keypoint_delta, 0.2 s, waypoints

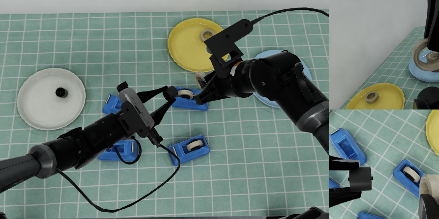R 108 634 307, -37 84 40, 81 8 58, 11. L 20 661 281, 76 16 63, 55 36 -76, 25. Camera 858, 3 93 36, 100 -3 0

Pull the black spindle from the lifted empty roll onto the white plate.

R506508522510501508494499495 L472499498479524519481526509
